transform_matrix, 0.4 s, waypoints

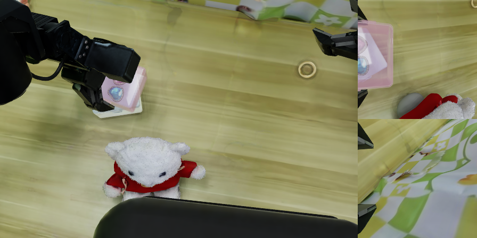R 461 -196 242, 50 56 -66, 74 -67 0, 78. L 331 168 129, -10 -43 -90, -97 24 0, 86. Camera 157 29 920, 15 2 -99, 12 -99 0
right matrix: 0.444 0.744 0.499 0.461 0.489 -0.668 0.561 -0.196 0.751 -0.005 -0.661 0.242; gripper: 0.078
left matrix: -0.215 -0.971 -0.104 0.331 -0.873 0.239 -0.426 0.168 0.439 -0.001 -0.899 0.129; gripper: 0.086

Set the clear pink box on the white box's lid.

right matrix: 0.444 0.744 0.499 0.461 0.490 -0.668 0.560 -0.196 0.750 -0.004 -0.661 0.242
left matrix: -0.213 -0.971 -0.106 0.332 -0.873 0.238 -0.426 0.179 0.439 0.001 -0.899 0.129; gripper: 0.077
